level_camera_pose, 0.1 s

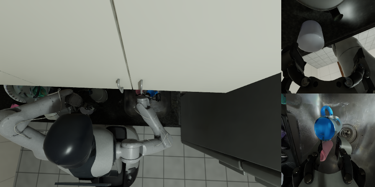R 79 1271 253, 29 87 41, 7 41 -91, 33. L -414 1119 134, 16 98 -14, 91 -20 -37, 119. Camera 1424, 0 98 22, 100 0 0
R520818313529587541507541409033 L397780283516598486591480463119

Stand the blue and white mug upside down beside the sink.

R520818315526591532493535407034
